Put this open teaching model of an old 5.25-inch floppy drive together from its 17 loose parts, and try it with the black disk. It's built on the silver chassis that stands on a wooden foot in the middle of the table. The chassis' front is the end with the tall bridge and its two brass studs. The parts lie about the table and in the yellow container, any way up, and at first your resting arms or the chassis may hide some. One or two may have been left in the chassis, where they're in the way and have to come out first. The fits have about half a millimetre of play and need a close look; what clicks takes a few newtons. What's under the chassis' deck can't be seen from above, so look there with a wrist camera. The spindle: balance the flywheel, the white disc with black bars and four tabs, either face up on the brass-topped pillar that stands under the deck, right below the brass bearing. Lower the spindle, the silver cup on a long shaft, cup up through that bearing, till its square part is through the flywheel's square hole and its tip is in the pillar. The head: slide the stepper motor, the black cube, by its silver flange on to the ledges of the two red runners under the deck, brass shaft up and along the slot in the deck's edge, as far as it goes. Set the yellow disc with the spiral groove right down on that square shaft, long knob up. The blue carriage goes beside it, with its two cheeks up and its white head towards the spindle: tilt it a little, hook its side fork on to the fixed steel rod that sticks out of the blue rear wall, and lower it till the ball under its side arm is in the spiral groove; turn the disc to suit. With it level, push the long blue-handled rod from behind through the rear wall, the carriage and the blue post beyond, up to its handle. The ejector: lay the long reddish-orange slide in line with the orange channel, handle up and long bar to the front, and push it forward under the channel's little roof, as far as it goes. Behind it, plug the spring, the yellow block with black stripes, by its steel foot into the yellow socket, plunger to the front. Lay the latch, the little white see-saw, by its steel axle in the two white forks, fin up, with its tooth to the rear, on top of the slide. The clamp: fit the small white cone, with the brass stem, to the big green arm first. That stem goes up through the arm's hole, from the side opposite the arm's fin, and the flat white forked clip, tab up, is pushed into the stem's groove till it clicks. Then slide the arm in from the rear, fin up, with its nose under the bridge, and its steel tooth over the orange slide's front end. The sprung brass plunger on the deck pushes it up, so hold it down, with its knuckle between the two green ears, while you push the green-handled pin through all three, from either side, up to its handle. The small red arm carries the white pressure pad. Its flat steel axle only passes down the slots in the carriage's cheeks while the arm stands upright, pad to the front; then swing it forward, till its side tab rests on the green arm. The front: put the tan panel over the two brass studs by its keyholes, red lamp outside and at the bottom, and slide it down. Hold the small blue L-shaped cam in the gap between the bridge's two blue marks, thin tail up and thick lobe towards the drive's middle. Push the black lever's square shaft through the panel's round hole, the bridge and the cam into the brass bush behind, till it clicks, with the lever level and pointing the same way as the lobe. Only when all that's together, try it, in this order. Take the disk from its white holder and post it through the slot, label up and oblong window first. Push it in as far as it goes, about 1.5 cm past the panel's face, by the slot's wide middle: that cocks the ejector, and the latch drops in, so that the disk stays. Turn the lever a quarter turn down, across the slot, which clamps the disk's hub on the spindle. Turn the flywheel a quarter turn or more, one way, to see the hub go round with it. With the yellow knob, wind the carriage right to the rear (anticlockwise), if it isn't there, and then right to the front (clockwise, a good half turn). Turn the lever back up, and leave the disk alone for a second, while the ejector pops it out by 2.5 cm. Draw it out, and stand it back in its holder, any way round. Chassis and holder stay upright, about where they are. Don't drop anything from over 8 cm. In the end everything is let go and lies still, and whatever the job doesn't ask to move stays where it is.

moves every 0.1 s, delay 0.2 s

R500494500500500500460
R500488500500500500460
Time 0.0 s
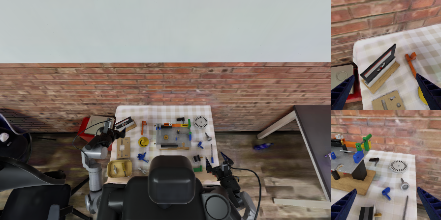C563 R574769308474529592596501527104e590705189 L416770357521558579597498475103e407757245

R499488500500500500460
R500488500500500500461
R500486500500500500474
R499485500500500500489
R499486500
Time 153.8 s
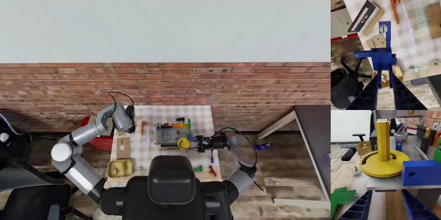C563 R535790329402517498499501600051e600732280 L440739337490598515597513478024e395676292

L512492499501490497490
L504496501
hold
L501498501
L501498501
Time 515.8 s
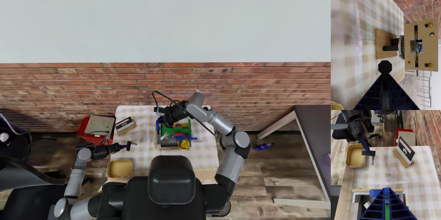C563 R483728347427568496497503600008e580695309 L437779325578548540552415500010e383734235

R502498503
R502500502
R502500502
R502500501
R502500501
R502500501
hold
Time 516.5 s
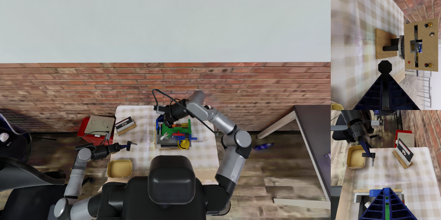C563 R484726347427568497498502600008e581692308 L437779325578548540552415500010e383734235

hold
R513505508499504499493e507502497
R548517528496514498493e523506488
R596533546492527495493e541511475
R640547548489538491493e552511461
R666553529488542488493e554505451
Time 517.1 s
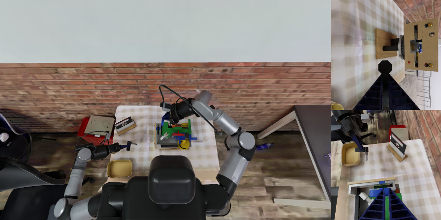C563 R504733359431572508519507598008e589693303 L437779325578548540552415500010e383734235

R602532510492524493493e531502469
R600527495492523492493e524497469
R631528482490530488493e528491458
R638525471490531485493e526487457
R577511476494518491493e513491475
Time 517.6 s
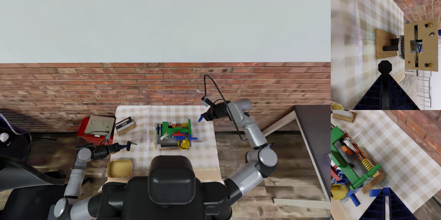C563 R575752364459587528572512568008e608694286 L437779325578548540552415500010e383734235

R528504490497506497493e504497491
R505502498
R499501500
hold
hold
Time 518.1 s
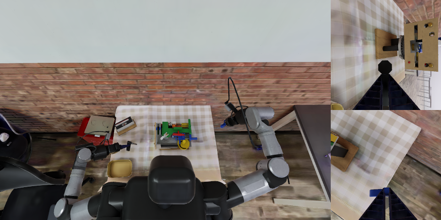C563 R595755359471591529583509556008e613691276 L437779325578548540552415500010e383734235

R499507501
R499513501
R500516499
R500513499
R500513499
R500515499
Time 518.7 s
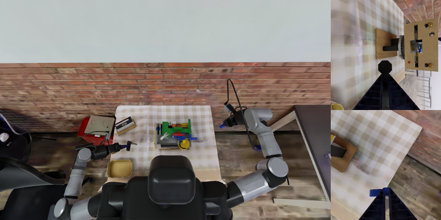C563 R595760359470591529583509556008e613693276 L437779325578548540552415500010e383734235

R500516499e500500499
R499516499e500499499
R501513500
R500512500
R500512499
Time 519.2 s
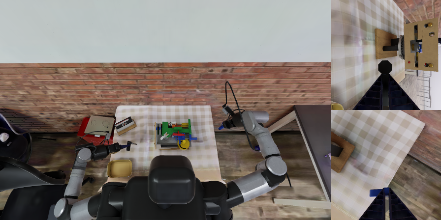C563 R595767359470591529582509556008e613694277 L437779325578548540552415500010e383734235

R501511499
R500510500
R500510500
R501509499
R501508499
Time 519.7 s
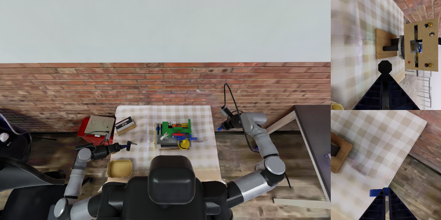C563 R594772359470591529582509556008e613696277 L437779325578548540552415500010e383734235

R501508500
R501507500
R501506500
R501506500
R501507499
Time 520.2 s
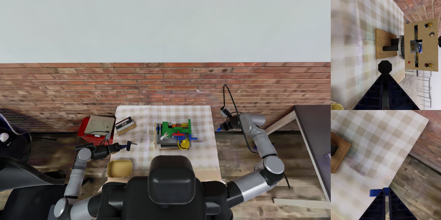C563 R594775359470591529582509556008e613697277 L437779325578548540552415500010e383734235

R501506499
R501506500
R501506500
R501506499
R501506500
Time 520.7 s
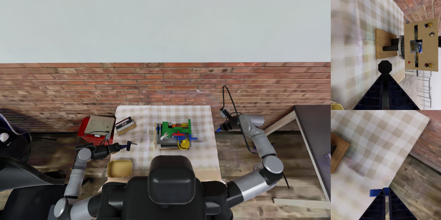C563 R594777359470591529582509556008e613698277 L437779325578548540552415500010e383734235

R501507500
R501506500
R501504499
hold
hold
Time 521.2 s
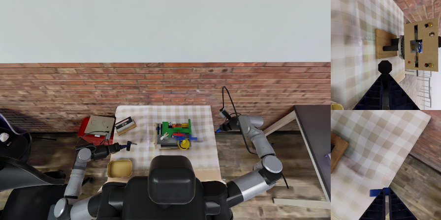C563 R594780359470591529582509556008e613699277 L437779325578548540552415500010e384734235

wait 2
R500495500 L505497503500500498500
R500489500 L509494506500499495500
R500485501 L512492509500499493500
R500486502 L510494508500499494500
R499492501 L510494507500499494500
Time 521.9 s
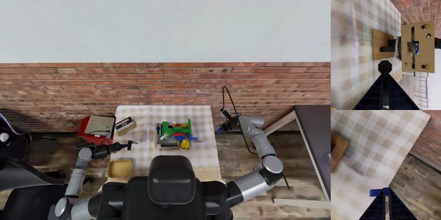C563 R595777358471591528582509556008e613698277 L440777327580543541547412500010e385736236

R499496501 L511493507500499493500
R499498501 L512492508500499493500
R500498501 L512492508500499493500
R500498501 L512492508501499493500
R500498501 L511493508501499494500
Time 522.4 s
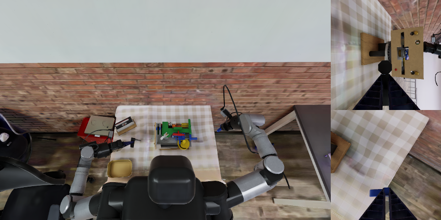C563 R595775359471591528582509556008e613697277 L445774331584534542537407501010e387740239

L511493508500499494500
L511493509500498493500
L512493509500498493500
L512492508500499493500
L511492508500499493500
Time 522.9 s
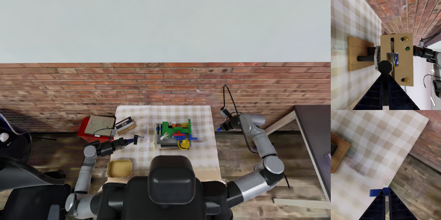C563 R595775359470591529582509556008e613697277 L451771335586524545526403502010e391744241

L511493508500499494500
L512492508500499494500
L511492508500499493500
L510493507500499494500
L509494506501499495500
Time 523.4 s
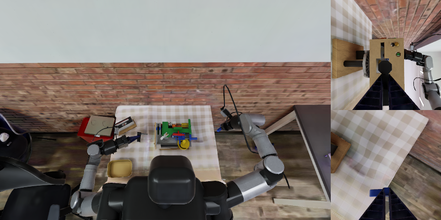C563 R595775359470591529582509556008e613697277 L456767339587514547514401502010e394748244

L508494506501499495500
L508495506500499495500
L507495505500499496500
L504497503
L504497503500500498500
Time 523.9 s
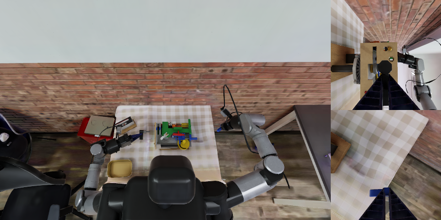C563 R595775359470591529582509556008e613697277 L460765341587507548507400501010e398751245

L505496504500500497500
L506496503500500497500
L506496503500500497500
L505496503
L505497503500499498500
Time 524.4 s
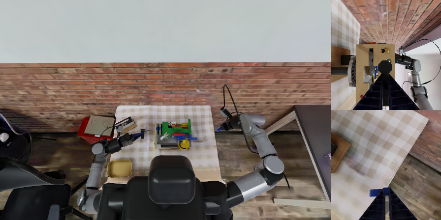C563 R595775359470591529582509556008e613697277 L462764342587503548503400502010e400752246

L505497503500499497500e507505501
L504497501
L503498501
L504498501
L506498501
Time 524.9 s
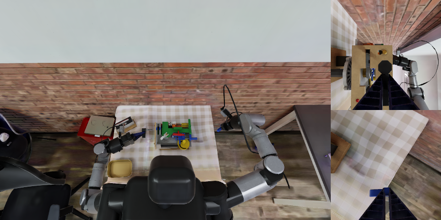C563 R595775359470591529582509556008e613697277 L463763343587501549500400502010e401753246

L507498501
L507498500
L506498500
L504498500
L502498500
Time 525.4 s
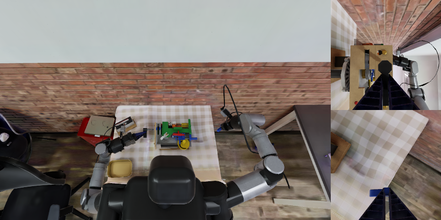C563 R595775359470591529582509556008e613697277 L466763344587501549500400502010e402754247

L502499500
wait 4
R493498502501499501493e500500501
R475492510503495503493e497500506
R449482519505490507493e492500515
R424473524506485509493e487499524
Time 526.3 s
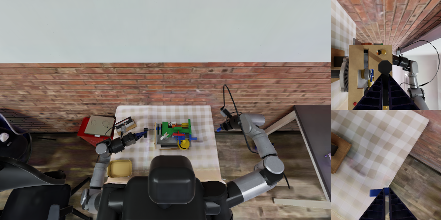C563 R591773360468590530581510558008e612697279 L466763344587501549500400502010e402754247

R407464524507481510493e482495529
R394455519508477510493e477491533
R390448509509475509493e473486533
R388443497509474508493e470480532
R393444485509473505493e467475530
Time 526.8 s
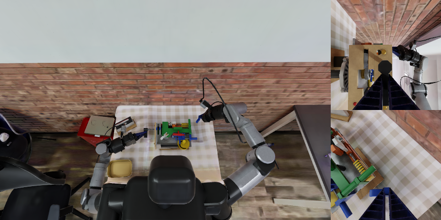C563 R542753369442578524553513584008e602692292 L466763344587501549500400502010e402754247

R402448474508474503493e465472526
R415455467507476501493e465471520
R430463465507479499493e468471514
R446472467506482498493e472475509
R462482473504487497493e479481505
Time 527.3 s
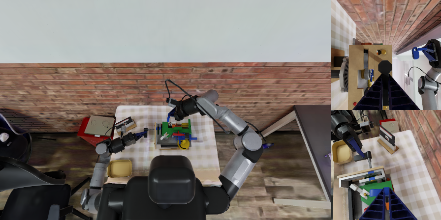C563 R494726356431572506511503599008e586680303 L466763344587501549500400502010e402754247

R479492483502493498493e487488503
R492499492501497499493e496496500
R499502498
R499502498
R499501498
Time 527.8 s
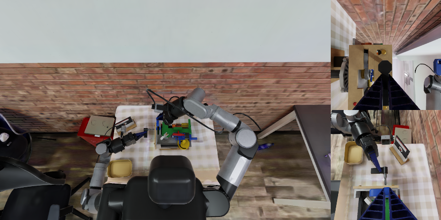C563 R485721348432574501499498600008e579674305 L466763344587501549500400502010e402754247

R499501499
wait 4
R500507500
R500512500
R500516499
R500514499
R501514499
R501515500
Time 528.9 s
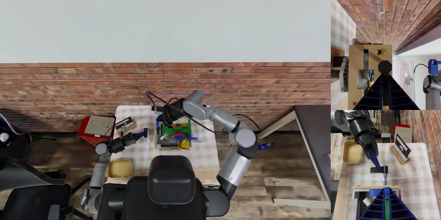C563 R484726348432574500498498600008e580676306 L466763344587501549500400502010e402754247

R501516500
R501516500
R501516499
R500516499
R500512499
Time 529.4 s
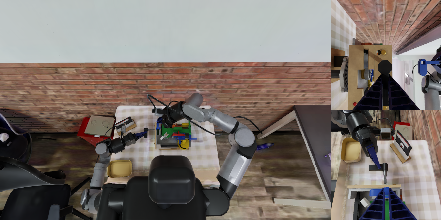C563 R484733348432574500499498600008e580679306 L466763344587501549500400502010e402754247

R500511499
R500512500
R501514499
R501512499
R500511499
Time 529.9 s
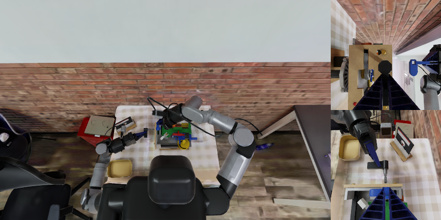C563 R484739348432574500498498600008e581681307 L466763344587501549500400502010e402754247

R500510500
R500510499
R500507500
R500506499
R501506500
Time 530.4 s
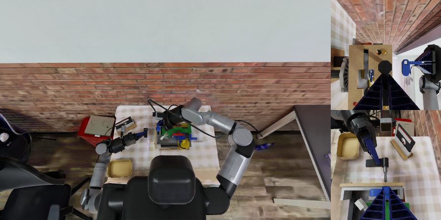C563 R484743348432574500498498600008e581683307 L466763344587501549500400502010e402754247

R501507499
R500507500
R500506500
R500506500
R501506500
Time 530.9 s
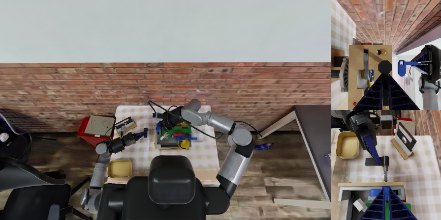C563 R484746348432574500498498600008e581684307 L466763344587501549500400502010e402754247

R501505500
R500505500
R500505500
R501506500
R501506500
